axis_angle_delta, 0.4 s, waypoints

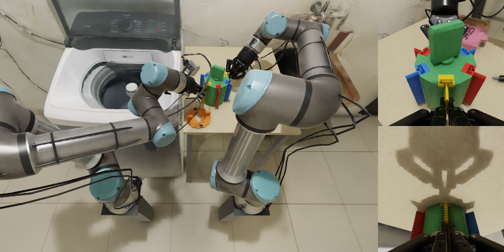R 470 -188 951, -39 55 -73, -81 -58 -1, 6. L 382 -68 982, 42 -57 -70, -81 -59 0, 6. Camera -184 3 1611, 52 -1 -85, 0 -100 2

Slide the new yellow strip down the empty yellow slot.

right position: 0.0 0.0 -0.4; rotation: 0.27 0.96 0.00 0.3; gripper: 3.0
left position: 0.0 0.0 0.0; gripper: 0.0
